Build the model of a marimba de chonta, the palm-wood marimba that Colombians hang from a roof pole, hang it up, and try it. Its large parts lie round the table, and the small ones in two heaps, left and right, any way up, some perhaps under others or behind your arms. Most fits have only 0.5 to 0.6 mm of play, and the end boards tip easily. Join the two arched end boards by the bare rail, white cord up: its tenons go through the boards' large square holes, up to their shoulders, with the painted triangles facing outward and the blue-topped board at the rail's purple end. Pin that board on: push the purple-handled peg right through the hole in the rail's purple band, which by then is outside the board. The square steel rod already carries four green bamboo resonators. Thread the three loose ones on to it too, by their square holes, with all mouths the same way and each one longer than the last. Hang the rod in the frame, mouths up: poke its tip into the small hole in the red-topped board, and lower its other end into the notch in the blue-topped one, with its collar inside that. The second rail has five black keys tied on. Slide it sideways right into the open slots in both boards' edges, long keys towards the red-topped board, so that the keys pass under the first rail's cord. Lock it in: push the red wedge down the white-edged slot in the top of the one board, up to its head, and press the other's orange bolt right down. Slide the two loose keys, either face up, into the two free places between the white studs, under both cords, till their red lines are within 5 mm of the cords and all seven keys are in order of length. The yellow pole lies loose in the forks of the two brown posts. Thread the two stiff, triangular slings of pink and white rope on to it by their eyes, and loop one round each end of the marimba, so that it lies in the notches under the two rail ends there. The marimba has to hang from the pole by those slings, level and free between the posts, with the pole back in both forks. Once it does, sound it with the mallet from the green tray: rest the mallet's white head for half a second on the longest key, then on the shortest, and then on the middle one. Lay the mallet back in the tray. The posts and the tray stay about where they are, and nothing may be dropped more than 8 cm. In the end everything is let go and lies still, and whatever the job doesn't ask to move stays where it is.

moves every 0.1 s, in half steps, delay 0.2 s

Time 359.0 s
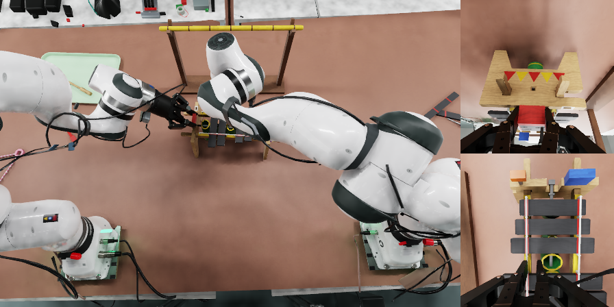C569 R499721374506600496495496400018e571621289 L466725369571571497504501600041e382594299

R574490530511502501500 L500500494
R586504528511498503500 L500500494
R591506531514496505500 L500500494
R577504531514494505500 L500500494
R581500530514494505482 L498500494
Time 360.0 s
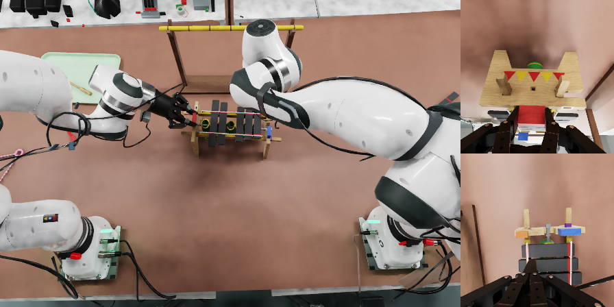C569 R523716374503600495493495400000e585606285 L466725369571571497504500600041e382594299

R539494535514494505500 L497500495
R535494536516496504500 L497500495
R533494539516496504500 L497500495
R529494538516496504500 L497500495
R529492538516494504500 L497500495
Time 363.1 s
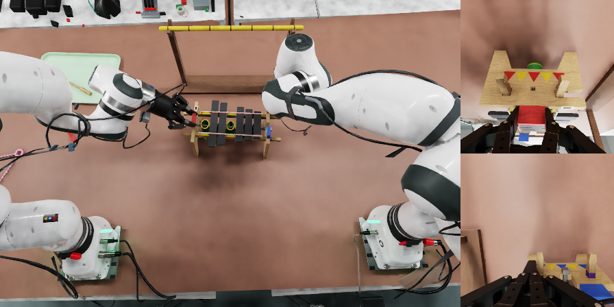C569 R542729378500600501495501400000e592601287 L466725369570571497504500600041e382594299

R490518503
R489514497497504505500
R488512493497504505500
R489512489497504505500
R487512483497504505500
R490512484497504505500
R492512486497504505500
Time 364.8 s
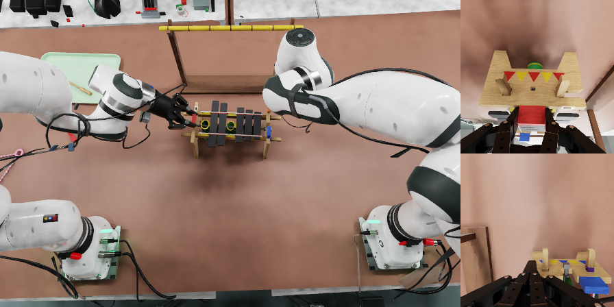C569 R540720379499600503497503400000e594599285 L466725368570571497504500600041e382594299

R473488493497508497500
R476492494497508497500
R476492496497508497500
R477492498497506497500
R481494499497506495500
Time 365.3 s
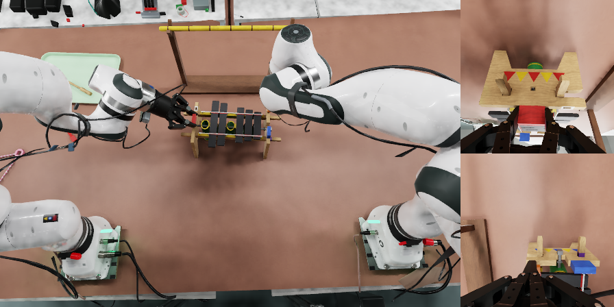C569 R535718377498600502497502400000e596598285 L466725368570571497504500600041e382594299

R486496502497508495500
R491498505497508495500
R493498506497508495500
R495500505497508495500
R496500507497508495500
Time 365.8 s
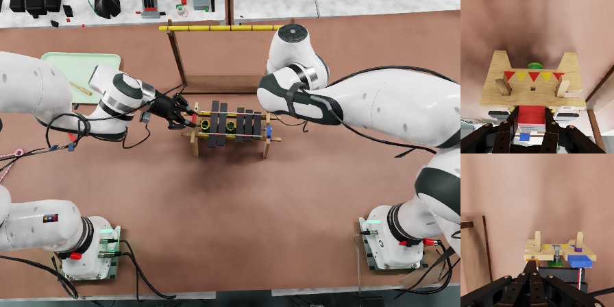C569 R534717376498600502497502400000e596598285 L466725368570571497504500600041e382594299

R496500509499506496500
R496502509
R497504505
R499504502
hold
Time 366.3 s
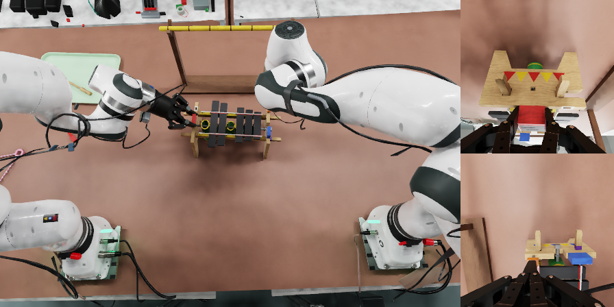C569 R533716377500600501494501400000e594599285 L466725368570571497504500600041e382594299

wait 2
R499498496
R499498496
R499498496
R499498496
R499498496
R499498496
R512504484499500513540
R524510473500500525540
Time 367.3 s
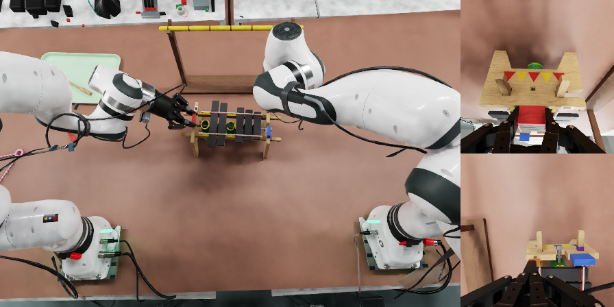C569 R533717378501600501494501400000e595599285 L466725368570571497504500600041e382594299

R537516459500500537540
R546520442499498544540
R542526435497494544540
R535530430495494543539
R516534444496494530527
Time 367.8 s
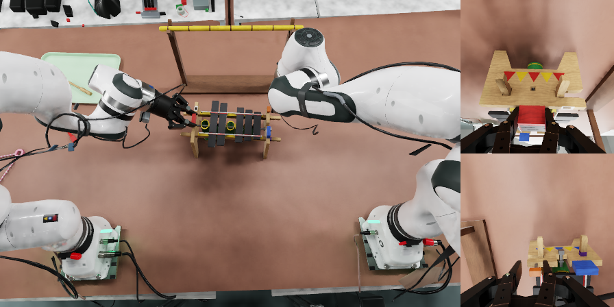C569 R539720376486599505491503400049e603595287 L466725369570571497504500600041e382594299

R503534464499494519515
R491532482503496510500
R491526496505496503500
R498528507506496498500
R504530514507498496500
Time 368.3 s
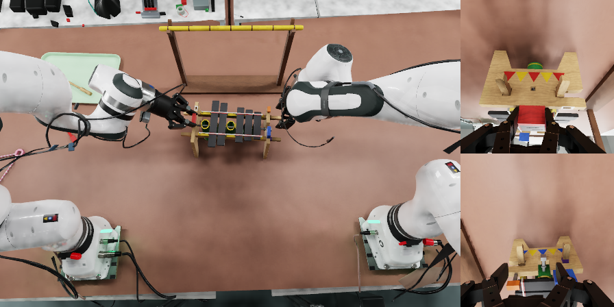C569 R540724368471596499492497400076e613592289 L466725369570571497504500600041e382594299

R502530516508498498500
R501530518508498498500
R499530519510498497500
R499526521509498495500
R501520520509498495500
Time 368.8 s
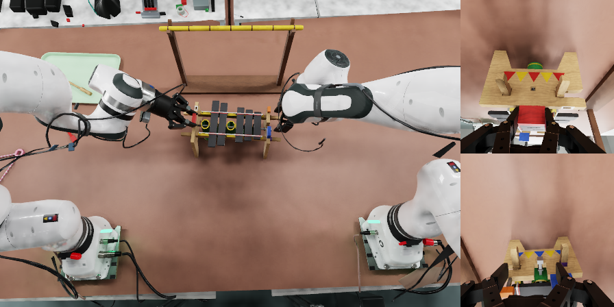C569 R539728367471596499492497400076e609593289 L466725369570571497504500600041e382594299

R503514520507496496500
R503510518508496498500
R503508518506498498500
R502508516506498498500
R504508514506498498500
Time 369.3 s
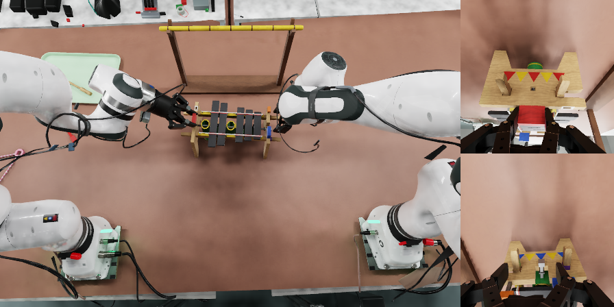C569 R539729367472596500493498400076e606594288 L466725369570571497504500600041e382594299

R503508510
R502506506
hold
hold
hold
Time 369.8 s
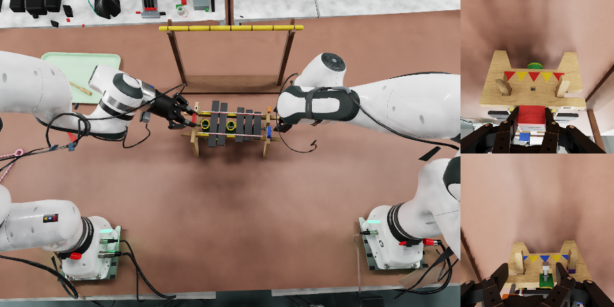C569 R539730369473596502494500400076e604595288 L466725369570571497504500600041e382594299

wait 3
R499498496
R499498496
R499498496
R499498496
R497504497
R495512497
R493520498
R496526501
R497530505
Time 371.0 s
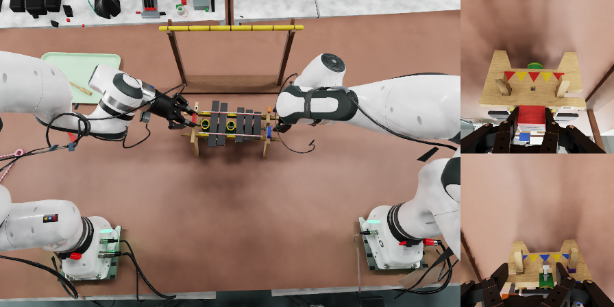C569 R538731369471596502494500400076e603595288 L466725369570571497504500600041e382594299

R498532509
R496534509
R496534509
R497526511
R499520511
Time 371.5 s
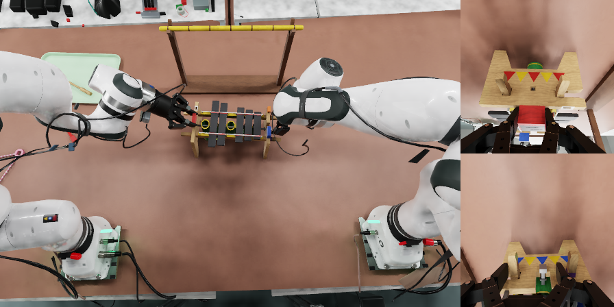C569 R537735368470596501494499400076e600597288 L466725369570571497504500600041e382594299

R501512510
R503508510
R502506508501500498471
R502506508501500498471
R502506506501500498471
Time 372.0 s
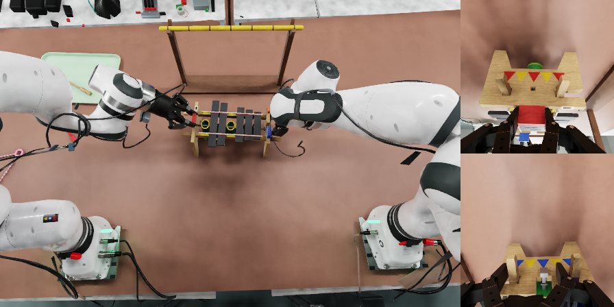C569 R537737368471596502494500400076e597598288 L466725369570571497504500600041e382594299

R501506504501500498486
R501508498499500498491
R501508498499500498491
R501508498499500498491
R501508498
R501508498
R501508498
R501508498
R501508498499500498516
R501508498499500498516
